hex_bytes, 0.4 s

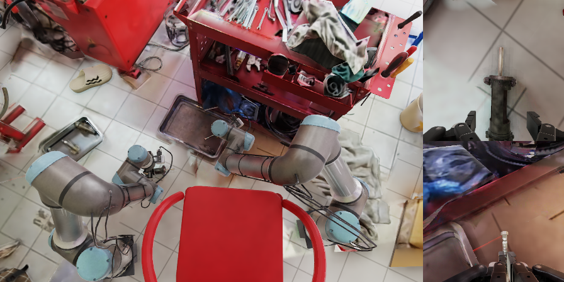R 129 1358 489, 31 93 21, 57 0 -82, 7. L -313 1369 305, 1 100 0, 13 0 -99, 68. Camera 1454, 0 95 32, 100 0 0

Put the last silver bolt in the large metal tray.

4853B68278ED7F45DCFFA8008008008008008003A8
